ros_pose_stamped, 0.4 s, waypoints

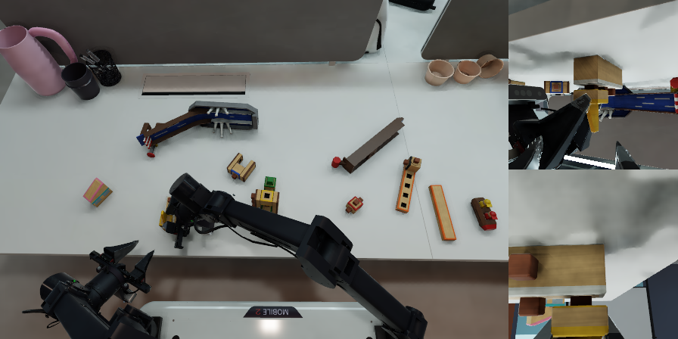R 268 280 55, 2 73 -69, -100 3 0, 31. L 181 320 86, 77 -40 -50, 47 88 2, 49. Camera 2 7 865, 46 4 -89, 1 -100 -4
right_pose: {position: {x: 0.2682, y: 0.2796, z: 0.0550}, orientation: {x: -0.639, y: 0.660, z: 0.276, w: 0.284}}
right_gripper: {position: 0.0309}
left_pose: {position: {x: 0.1810, y: 0.3203, z: 0.0863}, orientation: {x: 0.215, y: 0.839, z: -0.113, w: 0.487}}
left_gripper: {position: 0.0489}

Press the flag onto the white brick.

right_pose: {position: {x: 0.2625, y: 0.2674, z: 0.0188}, orientation: {x: -0.643, y: 0.678, z: 0.258, w: 0.244}}
right_gripper: {position: 0.0000}
left_pose: {position: {x: 0.1810, y: 0.3206, z: 0.0864}, orientation: {x: 0.215, y: 0.839, z: -0.113, w: 0.487}}
left_gripper: {position: 0.0493}
